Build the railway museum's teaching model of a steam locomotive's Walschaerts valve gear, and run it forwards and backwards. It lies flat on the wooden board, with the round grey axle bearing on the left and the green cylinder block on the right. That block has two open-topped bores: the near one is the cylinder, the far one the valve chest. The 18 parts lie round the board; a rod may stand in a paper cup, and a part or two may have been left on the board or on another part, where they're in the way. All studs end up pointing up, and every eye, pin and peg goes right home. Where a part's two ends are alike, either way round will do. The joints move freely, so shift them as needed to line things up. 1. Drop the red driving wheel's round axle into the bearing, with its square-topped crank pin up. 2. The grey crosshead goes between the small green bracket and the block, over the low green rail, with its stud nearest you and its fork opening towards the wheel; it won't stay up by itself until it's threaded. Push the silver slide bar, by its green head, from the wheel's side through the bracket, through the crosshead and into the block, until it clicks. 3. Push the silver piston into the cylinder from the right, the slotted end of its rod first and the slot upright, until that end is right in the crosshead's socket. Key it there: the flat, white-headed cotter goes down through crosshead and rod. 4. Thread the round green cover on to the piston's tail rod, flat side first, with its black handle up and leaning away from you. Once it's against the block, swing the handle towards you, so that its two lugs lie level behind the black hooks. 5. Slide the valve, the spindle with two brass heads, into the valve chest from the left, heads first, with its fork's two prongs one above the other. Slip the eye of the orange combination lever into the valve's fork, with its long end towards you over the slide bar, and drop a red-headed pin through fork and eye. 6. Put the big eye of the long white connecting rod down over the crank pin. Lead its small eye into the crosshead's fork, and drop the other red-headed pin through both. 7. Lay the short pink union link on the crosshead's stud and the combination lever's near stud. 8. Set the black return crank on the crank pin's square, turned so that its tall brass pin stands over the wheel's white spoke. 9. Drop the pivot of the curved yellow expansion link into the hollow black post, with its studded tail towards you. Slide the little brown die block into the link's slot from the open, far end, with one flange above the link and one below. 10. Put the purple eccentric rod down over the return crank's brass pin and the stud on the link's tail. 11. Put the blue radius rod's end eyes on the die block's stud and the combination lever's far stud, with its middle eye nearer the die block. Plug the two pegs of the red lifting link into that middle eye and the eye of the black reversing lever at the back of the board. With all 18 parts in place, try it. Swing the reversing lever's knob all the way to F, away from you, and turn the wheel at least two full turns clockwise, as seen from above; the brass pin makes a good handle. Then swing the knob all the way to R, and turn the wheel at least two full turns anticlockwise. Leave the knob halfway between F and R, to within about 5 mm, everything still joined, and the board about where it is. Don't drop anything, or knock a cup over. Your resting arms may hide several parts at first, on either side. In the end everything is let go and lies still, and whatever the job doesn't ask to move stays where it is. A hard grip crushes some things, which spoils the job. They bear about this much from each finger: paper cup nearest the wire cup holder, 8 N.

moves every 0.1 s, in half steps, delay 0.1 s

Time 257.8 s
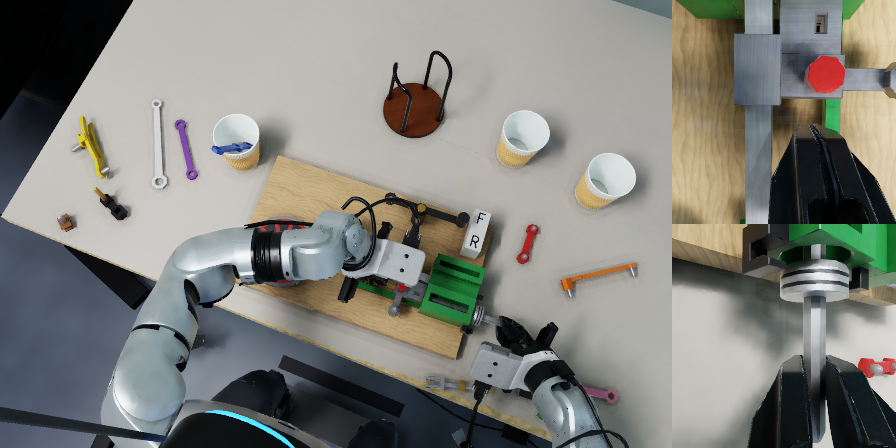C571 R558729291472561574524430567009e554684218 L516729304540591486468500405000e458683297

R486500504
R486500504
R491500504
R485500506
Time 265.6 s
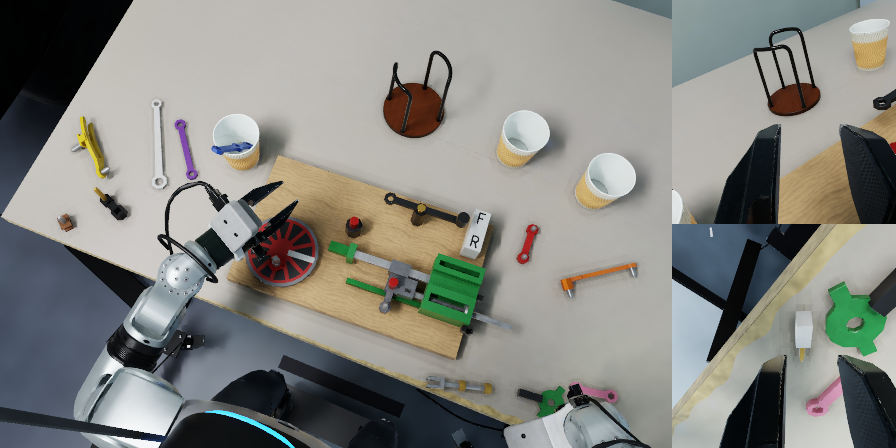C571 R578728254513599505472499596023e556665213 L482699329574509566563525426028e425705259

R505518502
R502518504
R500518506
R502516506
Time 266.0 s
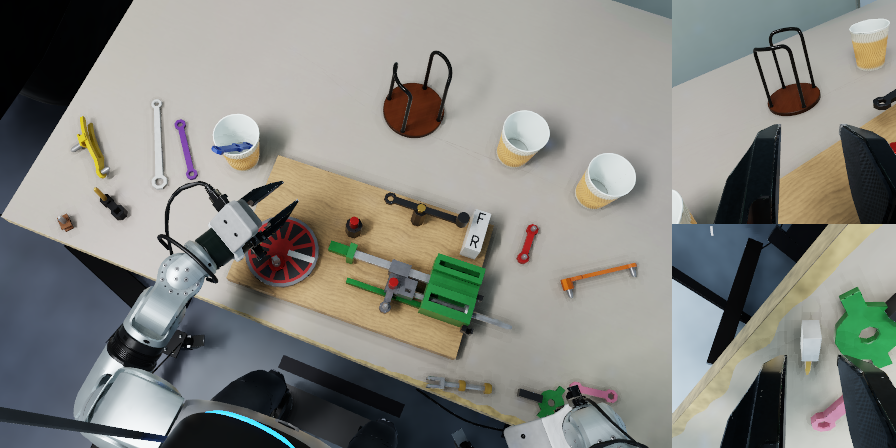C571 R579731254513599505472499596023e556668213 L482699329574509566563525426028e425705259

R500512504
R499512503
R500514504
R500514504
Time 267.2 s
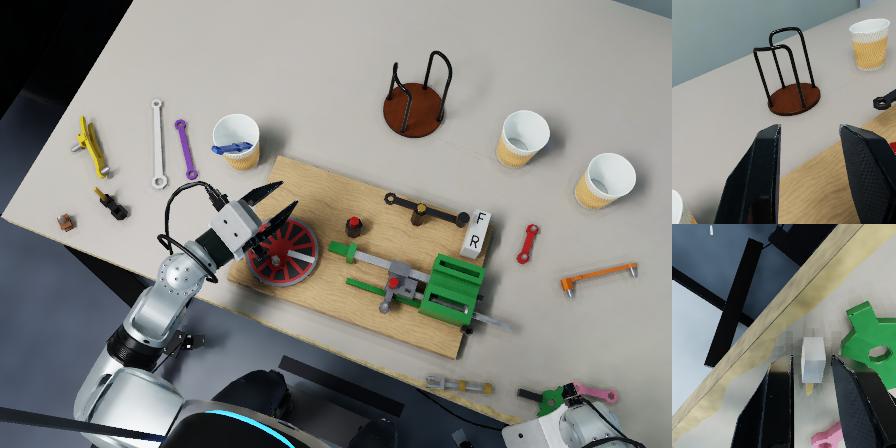C571 R579735254513599505471499596008e556671214 L482699329574509566563525426028e425705259

R498500501501500502493
R498500501500500500494
R498500501500500500494
hold
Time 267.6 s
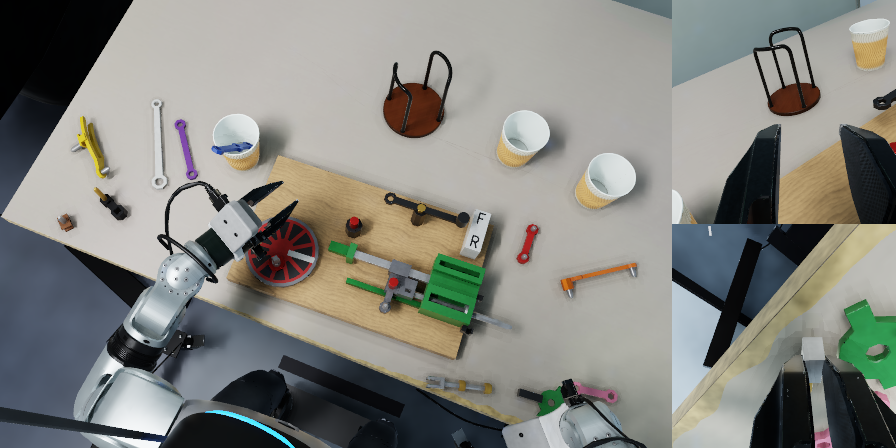C571 R579735255513599505471499596008e556671214 L482699329574509566563525426028e425705259

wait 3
R500486500
R500472500
R511468500500488500493
R524472501503476501493
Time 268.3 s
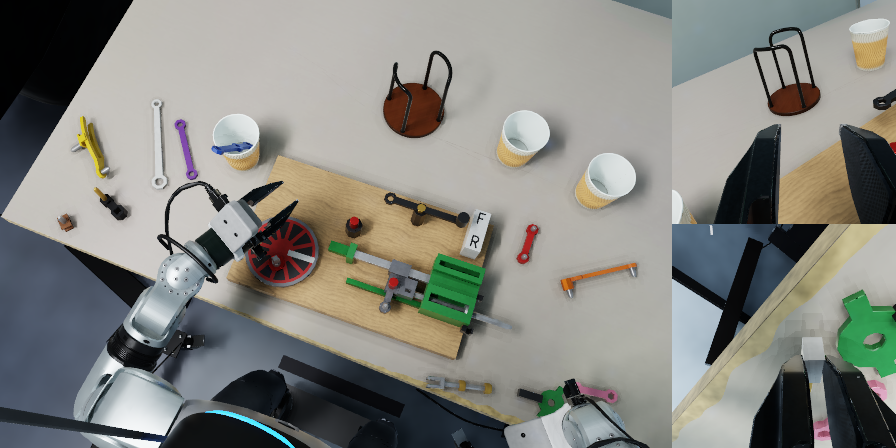C571 R579731255513599505469499595008e556669215 L482699329574509566563525426028e425705259

R529482497500472500493
R524492490498478501494
R518498490498482501493
R518500490497484499493
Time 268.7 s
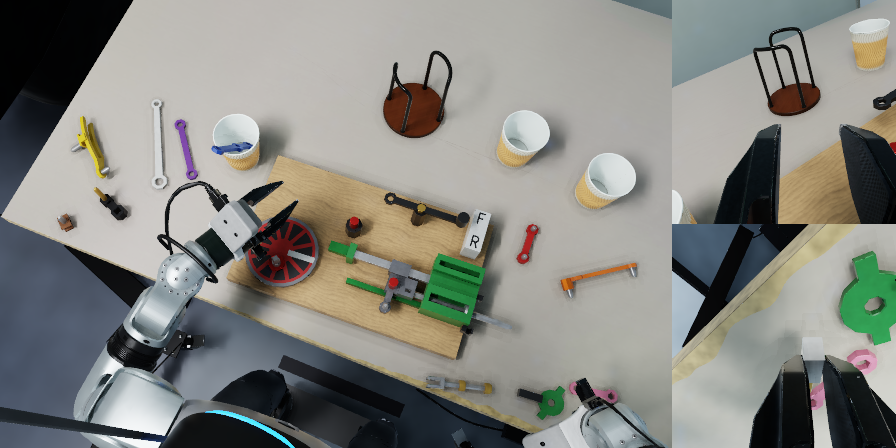C571 R584729255512599508455498589008e557669217 L482699329574509566563525426028e425705259

R518500492497484499493
R518500490497486499493
R511502491498492501493
R505502491
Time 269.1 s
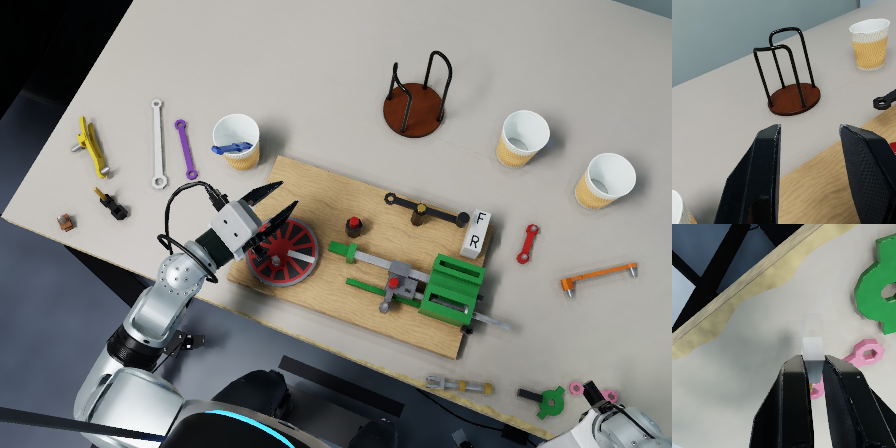C571 R586728254511599509449498586008e557669218 L482699329574509566563525426028e425705259

R501502497
hold
hold
hold
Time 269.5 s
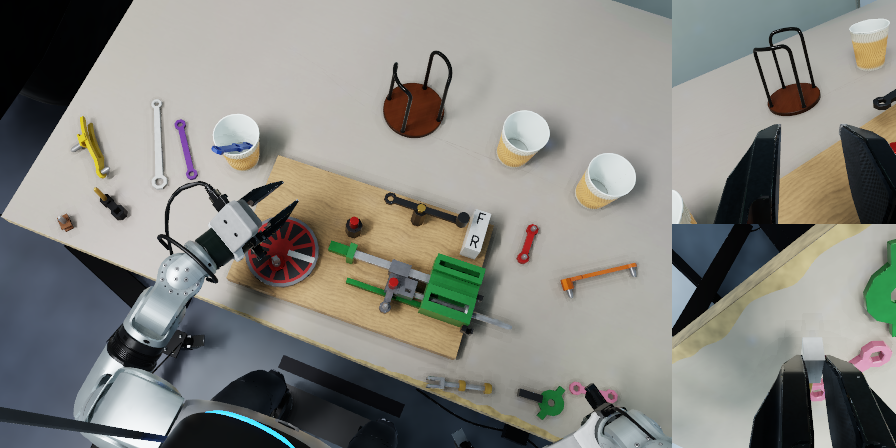C571 R586728254511599509449498586008e557670219 L482699329574509566563525426028e425705259

hold
hold
R499506498
R499512498
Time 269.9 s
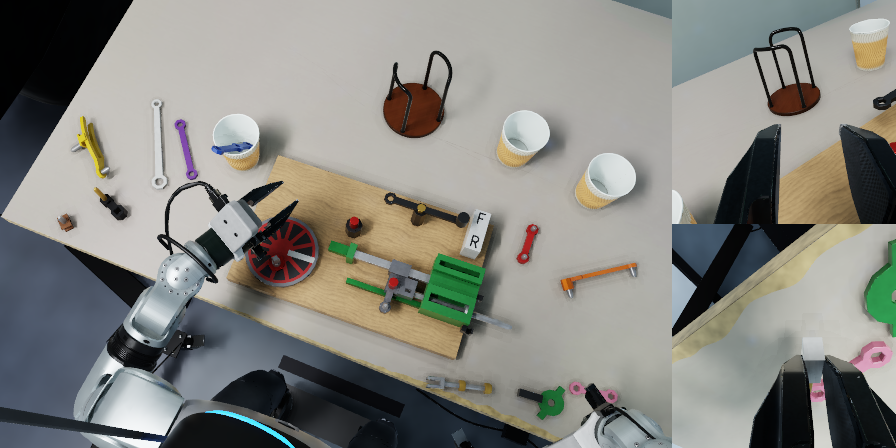C571 R586729254511599509448498586008e557670219 L482699329574509566563525426028e425705259

R499512498
R502514499
R501516497498498501493
R503512497
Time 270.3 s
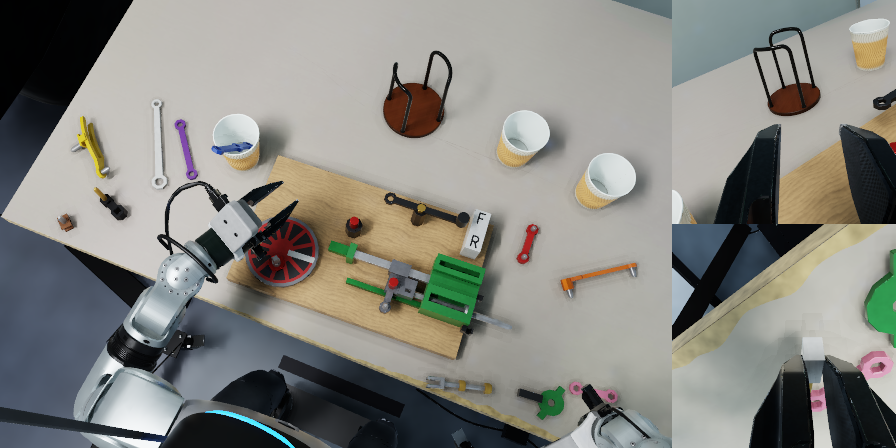C571 R586731254510599509448497585008e557671219 L482699329574509566563525426028e425705259

R503512497
R501514497
R501512497
R503510497
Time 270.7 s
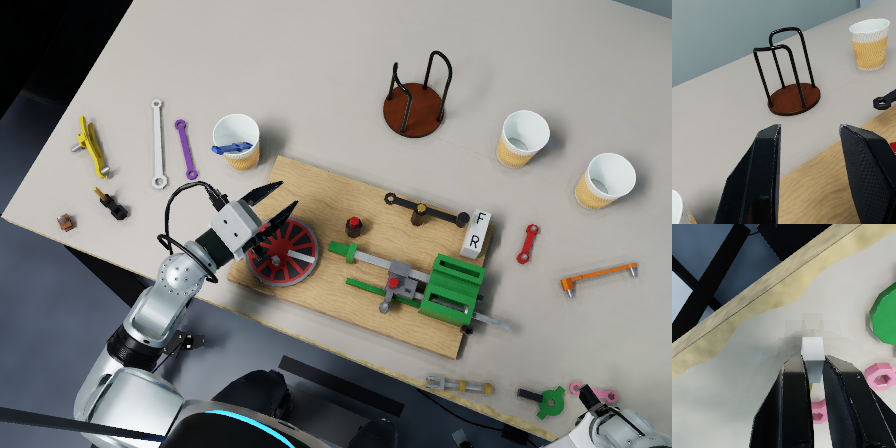C571 R586733254510599509447498585008e557672220 L482699329574509566563525426028e425705259

R503510497
R501510497
R502508499
R501506497
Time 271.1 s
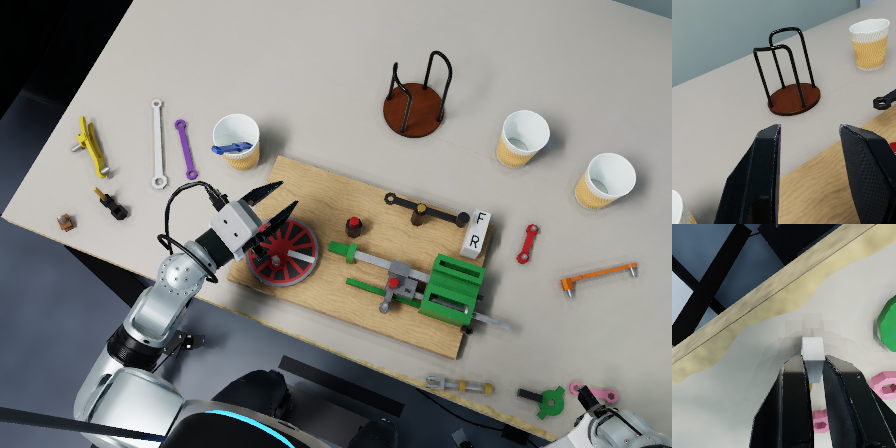C571 R586735254510599509447498585008e557673220 L482699329574509566563525426028e425705259

R501504497
hold
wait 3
R499500498500500500516
R499500498500500500516
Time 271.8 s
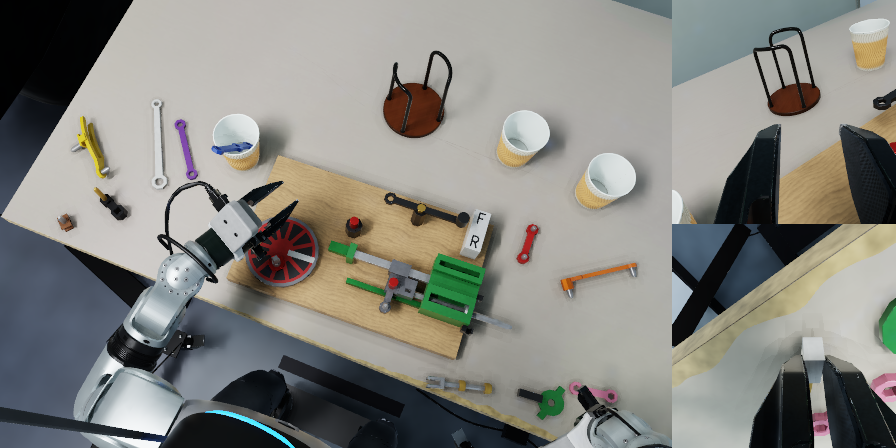C571 R586735254510599508447498585016e557673220 L482699329574509566563525426028e425705259

R499500498500500500512
hold
hold
hold
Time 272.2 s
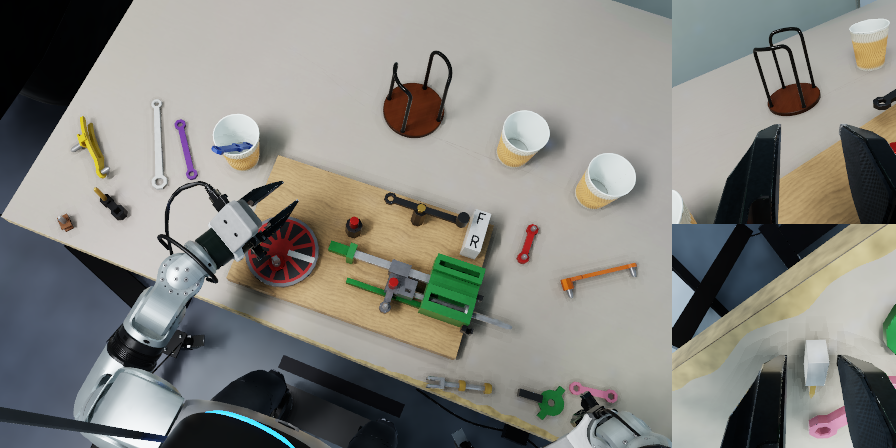C571 R586735253510599508448498585022e557672219 L482699329574509566563525426028e425705259

hold
R498482501
R496464500
R491454499504510498506
R487454499508520499507
R485472506518540497500
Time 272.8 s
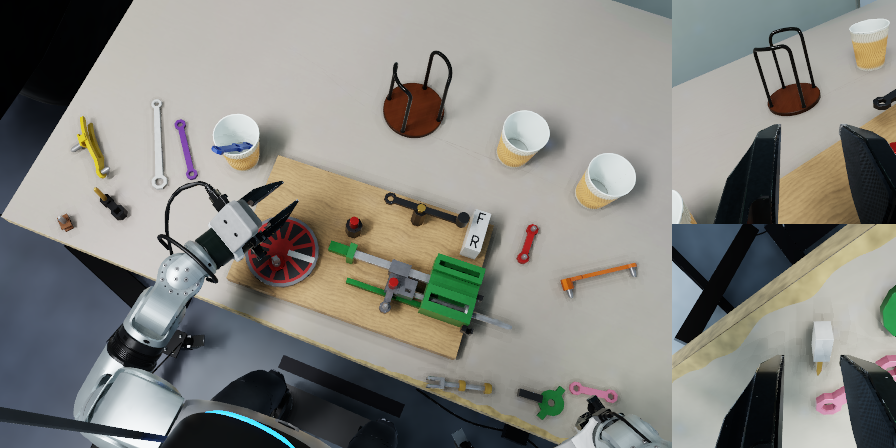C571 R586728250513599507455499589028e556666215 L482699329574509566563525426028e425705259

R486488514526554494500
R486498519531568491500
R490498522534574488500
R491500519534576488500
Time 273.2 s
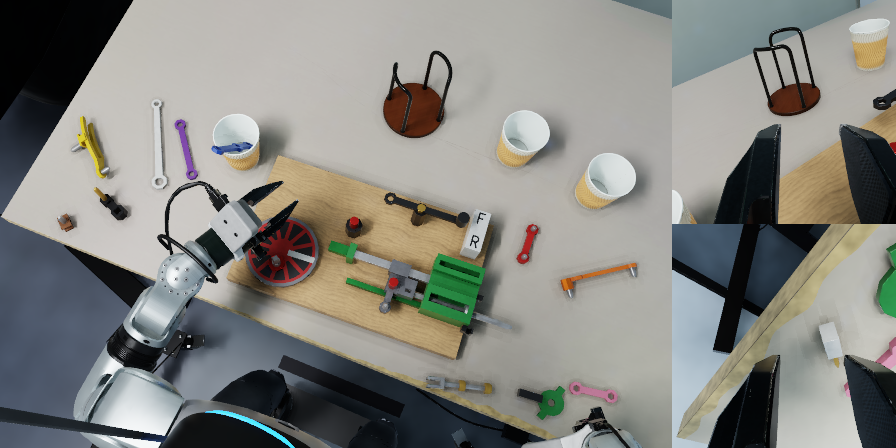C571 R584728250523596514492487599029e554658211 L482699329574509566563525426028e425705259

R491504510532578489500
R493506499532578493500
R494506492533578495500
R495508489538572502500
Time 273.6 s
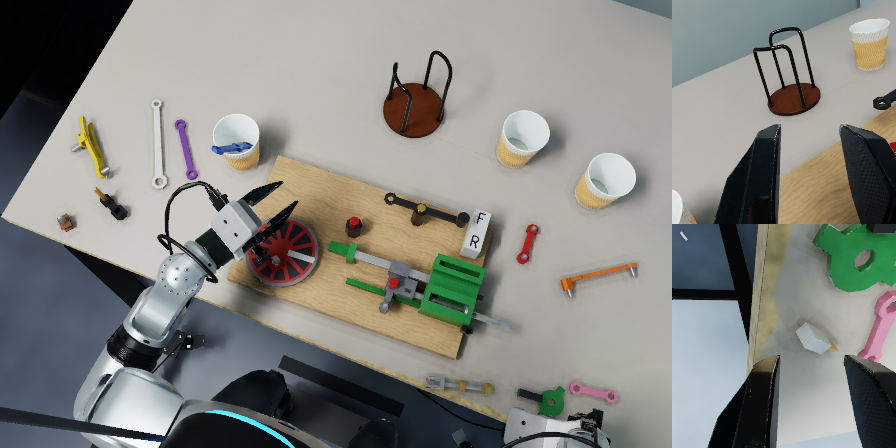C571 R582728251533592520530470590029e553654211 L482699329574509566563525426028e425705259

R495508489544568506500
R495508489548564511500
R495508489553562513500
R494510490556558514500
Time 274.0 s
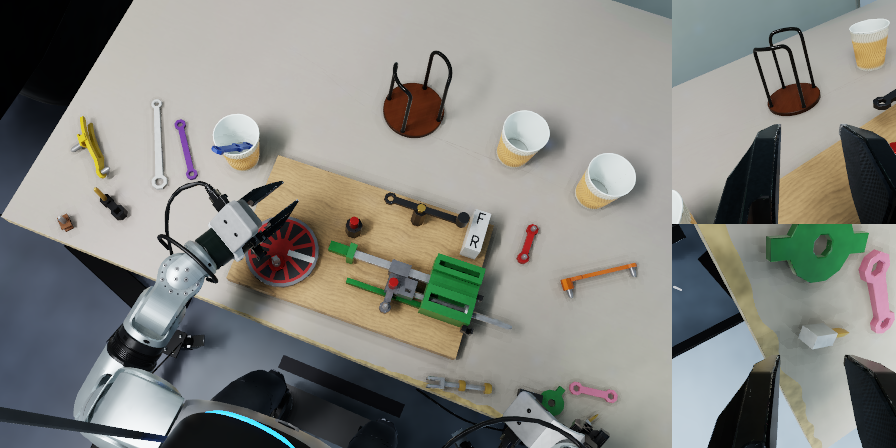C571 R582729250540586531562450560029e553653212 L482699329574509566563525426028e425705259

R492508492559554517500
R497506493560554514500
R497504493560554514500
R497504493560554514500
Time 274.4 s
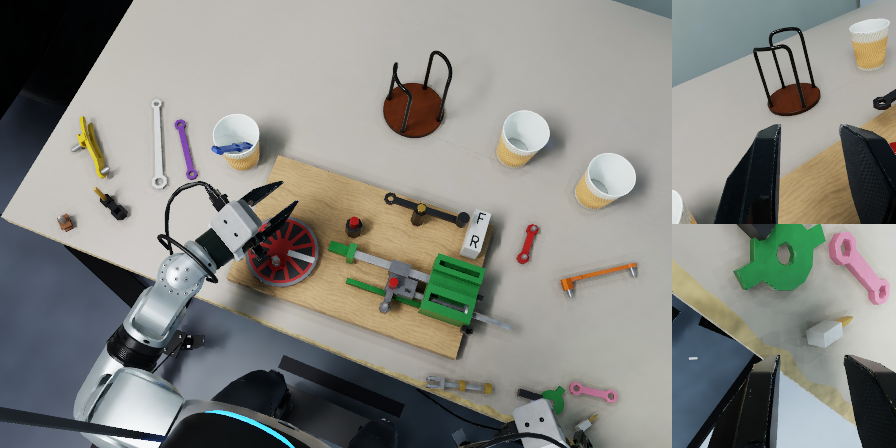C571 R580730249545576547580442516029e553654211 L482699329574509566563525426028e425705259

R496504491561552516500
R497504493560552514500
R499502492560552514500
R499502492560552514500
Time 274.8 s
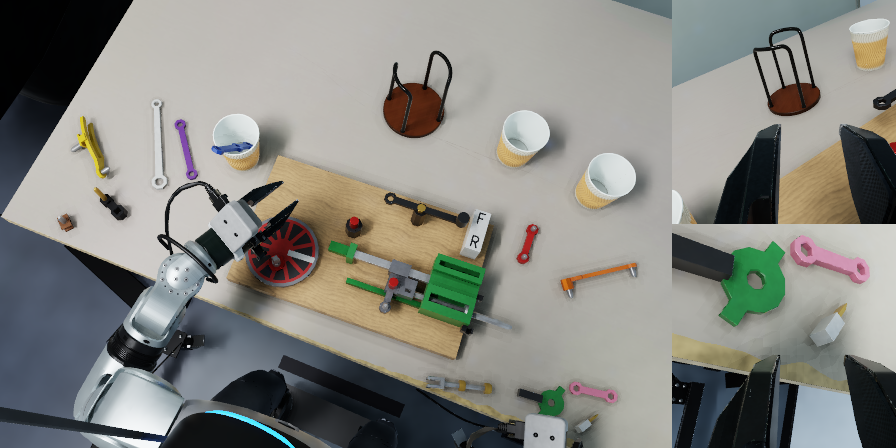C571 R578731249557559557582455464029e553662207 L482699329574509566563525426028e425705259

R498502490559552512500
R498500490559552512500
R498498490559552512500
R499498492561552511500
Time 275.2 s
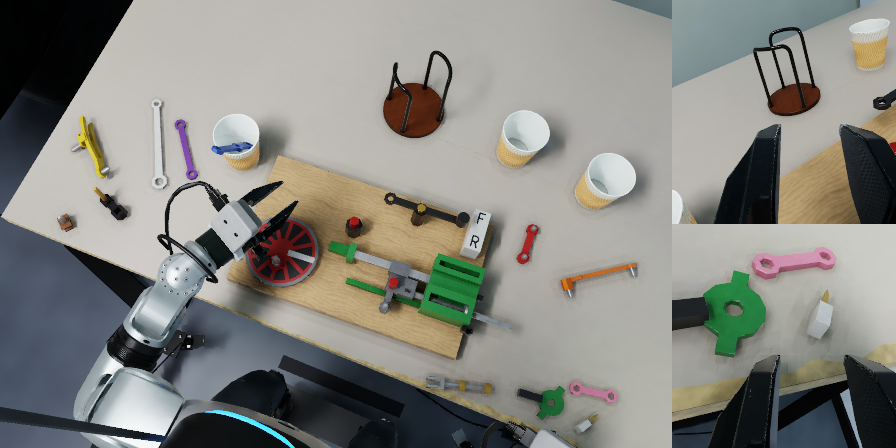C571 R578732247570545555569478431029e551672203 L482699329574509566563525426028e425705259

R497498493561550511500
R498496494539530505500
R500494496518512501500
R499496498
